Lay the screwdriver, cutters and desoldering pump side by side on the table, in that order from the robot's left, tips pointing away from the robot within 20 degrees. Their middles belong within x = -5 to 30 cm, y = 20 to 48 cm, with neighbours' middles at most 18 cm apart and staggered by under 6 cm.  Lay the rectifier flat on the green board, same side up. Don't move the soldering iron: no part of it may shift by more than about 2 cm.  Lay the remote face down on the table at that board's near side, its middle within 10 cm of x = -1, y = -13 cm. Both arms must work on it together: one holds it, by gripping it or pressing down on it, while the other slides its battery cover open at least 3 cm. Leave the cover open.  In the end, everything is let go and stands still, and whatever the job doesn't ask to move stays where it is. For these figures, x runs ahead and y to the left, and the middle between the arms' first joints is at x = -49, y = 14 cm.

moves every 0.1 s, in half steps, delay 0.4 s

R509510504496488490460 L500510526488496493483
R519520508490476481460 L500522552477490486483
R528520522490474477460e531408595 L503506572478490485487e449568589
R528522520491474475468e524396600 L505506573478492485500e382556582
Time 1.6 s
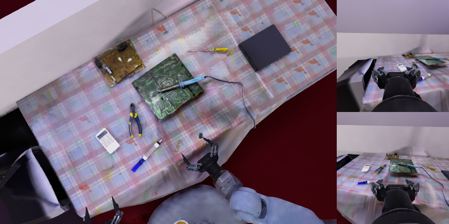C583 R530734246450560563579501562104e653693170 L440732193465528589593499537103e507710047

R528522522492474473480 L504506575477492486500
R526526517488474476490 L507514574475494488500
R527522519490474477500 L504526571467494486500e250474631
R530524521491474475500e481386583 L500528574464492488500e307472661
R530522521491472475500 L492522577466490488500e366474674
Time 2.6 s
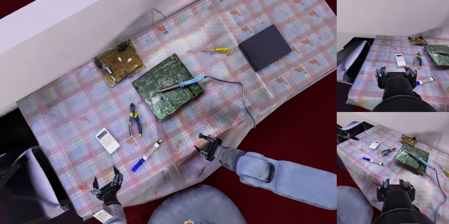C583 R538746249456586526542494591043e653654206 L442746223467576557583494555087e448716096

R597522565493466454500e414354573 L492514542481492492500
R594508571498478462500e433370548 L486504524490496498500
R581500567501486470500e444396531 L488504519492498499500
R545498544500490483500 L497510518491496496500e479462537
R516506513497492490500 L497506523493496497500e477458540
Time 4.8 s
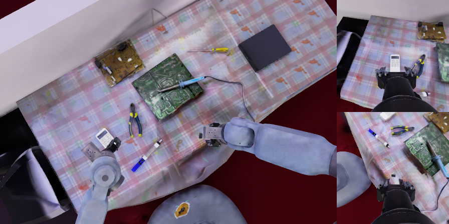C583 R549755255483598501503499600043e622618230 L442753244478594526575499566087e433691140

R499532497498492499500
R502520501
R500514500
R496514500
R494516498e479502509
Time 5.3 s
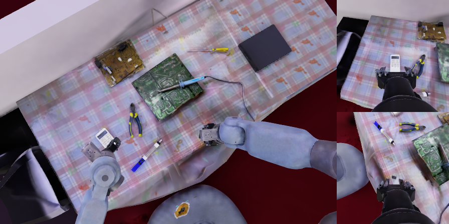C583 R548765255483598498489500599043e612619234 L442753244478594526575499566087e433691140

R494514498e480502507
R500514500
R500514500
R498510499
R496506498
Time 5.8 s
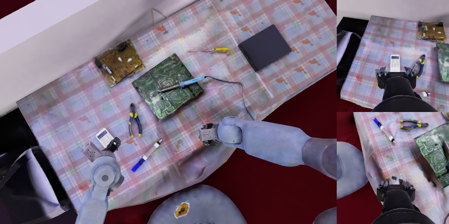C583 R547769255483598498488500599043e609621236 L442753244478594526575499566087e433691140

R498504499
R499504497
R501504498
R501504498
R501504498
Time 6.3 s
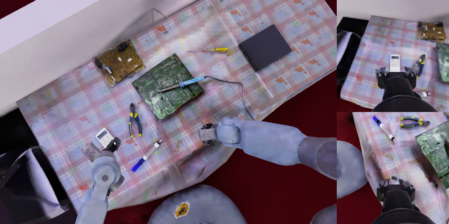C583 R547771255483598498488500599043e608622237 L442753244478594526575499566087e432691140

R501504498
R501504498
R501504498
R501504498
R501504498
R501504498
R501504498
R501504498
R501502498
hold
R501502498501500498460 Le485480500
R501502498501500498460 Le485480500
R500502500500498500469 L496496500
R501502498500498500476 L503500499
R503502499500500500476
R503502499500500500476
R499472502 L498506504
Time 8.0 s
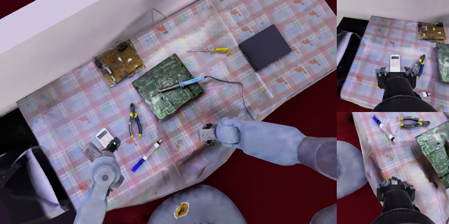C583 R547771255483599498488500599025e608622237 L442753244478594526575499566087e431689140

R496442505 L494512509
R489432511 L493514508e484472507
R477454525502494501490 L493516508e481462510
R467472538500490500490 L483514510
R455478553502490501490 L485518511
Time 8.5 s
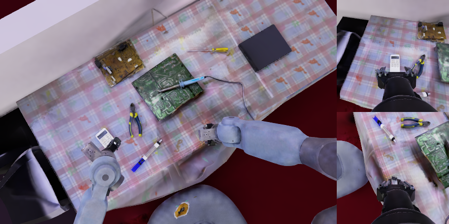C583 R547766255483599498488500599025e608620236 L441754245478594526575499566087e431688141

R456484560502490501490 L489520511e491474511
R457488558500490500490 L489520511e488468513
R456488560502490501490 L481518510
R456486560502490501490 L486518507
R457488558502490501490 L493518508
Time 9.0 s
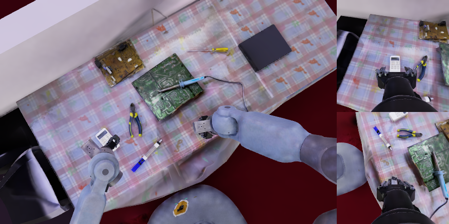C583 R540759263483599497482500598025e604615236 L440758247478594526575499566087e429684143

R456488560503492499490 L493518508e495480511
R457488558503492499490 L492520503e494476510
R454486559502490501490e459528509 L488514504
R456486560502490501490e462532508 L491514505
R456488555501492503490 L496514505
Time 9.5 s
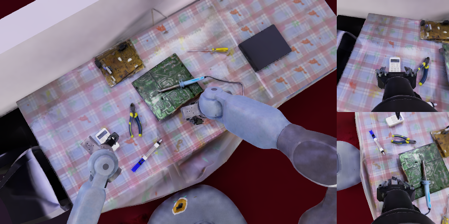C583 R530756276484599495473500596025e591618239 L438763250478594526575499566087e429681145

R461490549502492501490 L497514503
R473494539 L498512499e496486505
R480504528500496500490 L498510499e495484507
R483514521 L493504501
R487516516500498500490 L493506501
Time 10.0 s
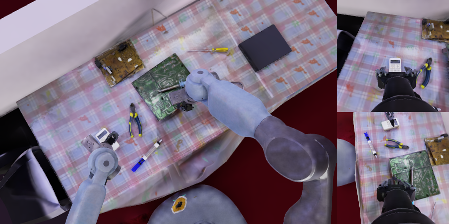C583 R519754290484599494464500593025e580625241 L437767251478594526575499566087e429679147

R489510511 L497506503
R491508507 L497506503
R493512501 L497506501
R494512498 L498506499
R496512500 L500508500e498490504
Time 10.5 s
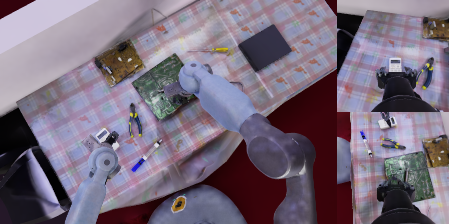C583 R516756295485599494462500592025e573631241 L436768251478594526575499566087e429677148

R494512500 L500508500e498488506
R494508500 L497502501
R494502498 L497500503502500501460
R495500496 L499500502502500501460
R495500496 L498500499500500500460
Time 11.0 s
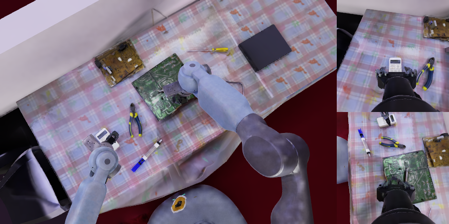C583 R515760295485599494462500592025e572634241 L436770251478594526575499566087e429677148

R497500497 L498500499500500500460
R497500497 L498500499500500500460
R497500497 L498500499500500500460
R497500497 L498500499500500500460
hold
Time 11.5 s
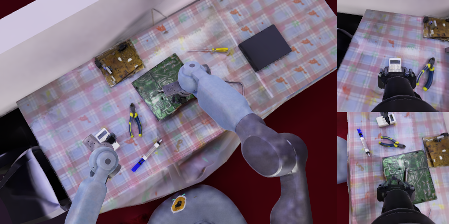C583 R515760296485599494462500592025e572634241 L436770251478594526575499566059e429676149

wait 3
R498500499500498500514
R498500499500498500514
R502500501500500500512
R503500503
R503500503
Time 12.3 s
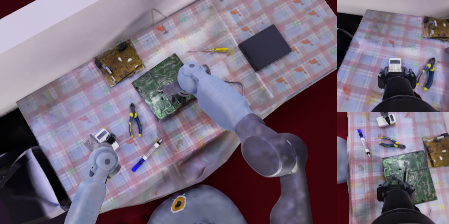C583 R515760295484599494461500592026e572634241 L436770251478594526575499566059e429676149

R503500503
R503500503
R503456499499502502500 L504460502503500499490
R500412494496504505500 L506420500506502496490
R490418483486508514540 L517414507517506490490
R483458467476514521540 L528434505524508484490
R490486461474516522539 L536460497525510482490
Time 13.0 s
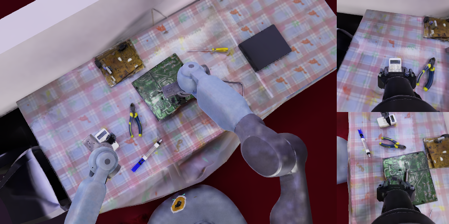C583 R515758294484599493461501592038e573633241 L436769250478594526575499566059e427675146

R491486464474516522520 L538468498527510481490
R487486462474516522509 L536474495527510481490
R487486462474516522500e550532503 L533474494525508482490
R487486462474516522500e551534501 L535472495525508482490
R486486460473518524500 L534472497527510481490
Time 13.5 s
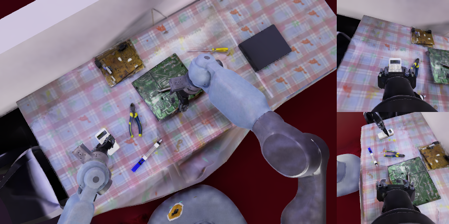C583 R512746287467592477472513595086e583631242 L442753251493589545578477559059e419672134

R486486460473516524500 L532474496525510480490
R489486459474516522500 L531476493525508482490
R488486461474516522500 L530472495526508483490e498520445
R489486459474516522500 L531474493525508480490e502522447
R489486459474514522500 L530476495525508480490
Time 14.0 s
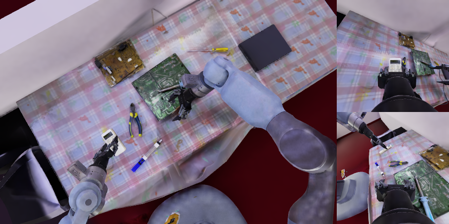C583 R509742277445576464482531593087e594638242 L450747250512576564576451544059e414674118

R489484459473514524500 L528474496525508482490
R489486459473516524500 L528476494525508482490
R491488459472516521500 L528474494525508482490
R487486458472516521500 L528478494525508482490
R487484458474516522500 L523476496525508482490
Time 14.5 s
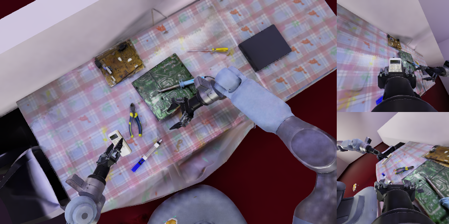C583 R506738268426553458487549586087e604645240 L459740249529556578568431524059e414677106

R490488457474514522500e537542483 L523478496525508482490
R490486457474514522500e534544481 L521478496525506482490
R489484459473516524500 L526480495525506482490
R489484459473516524500 L528478496525508482490
R490486457471516523500 L525478497525508482490e523540501
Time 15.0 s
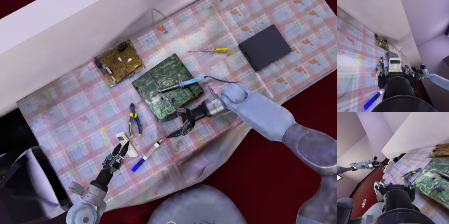C583 R504735259413530460488565575087e612652237 L466733248543533584558418503059e415680101

R490486457472516521500 L522478498525508482490e526544504
R494492472484508513500 L511490500513502488490
R493492475487506512500 L508492501513502490490
R490484481485510516500 L513482499515504489490
R493492469484508513500e513532484 L516488498515504489490
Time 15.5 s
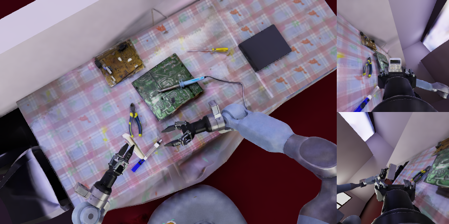C583 R501731249404500472483580558087e618663233 L475725247554502584541412476059e419688100

R495494481491504507500e510522487 L506494500509502495490
R496492490493504508500 L504496502506502496490
R495492491492506510500 L506490500509502495490
R494496483490506509500 L511490500509502493490
R494494483490504509500 L509492499509502493490
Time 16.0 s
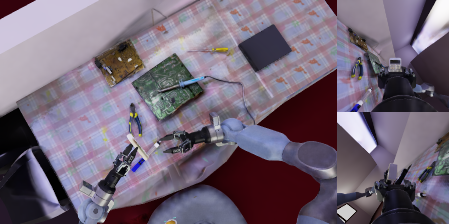C583 R499730243403489478479584550087e620668230 L478722246556490582533412467059e422693102

R493490484490504509500 L506492500509502493490
R494492489493504506500 L506494502509502495490
R495494491 L502498501
R497496497e505508493 L499498502
Re505508493
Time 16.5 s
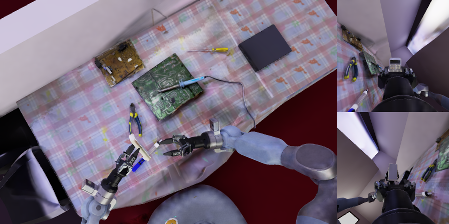C583 R499729240403480485476586544087e621672228 L480720246557480579526413459059e424696104

hold
hold
hold
hold
hold
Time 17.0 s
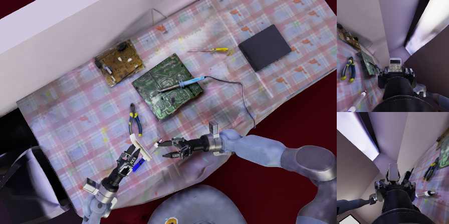C583 R498728239403479486475587543087e622674227 L481720246558478579525413457059e425697105

hold
R479494498
R461492495
R456488491
R474492494
R480494496
R477494497
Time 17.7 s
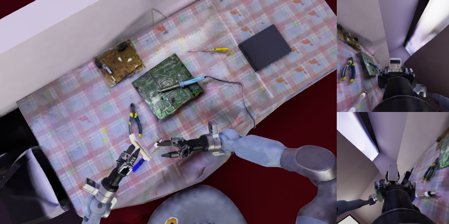C583 R496728239403479486475587543087e622674227 L481719246557477579525413457059e425697105

R476492495
R482494497e497510497
R484496498e497510497
R484498496
R483498493
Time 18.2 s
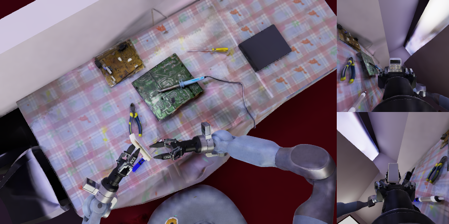C583 R489726238403479486475587543087e618675229 L481719246557477579525413457059e425697105

R484496496497502501500
R492496499499502502460
R497500497500500500460
R499502497500498500460
R498502499500500500460
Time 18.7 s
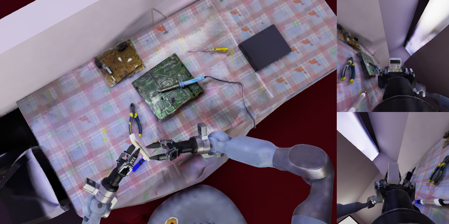C583 R486725237403479486475587543087e617676228 L481719246557477579525413457059e426697105

R498502499500500500460
R498502499500500500460
hold
hold
hold
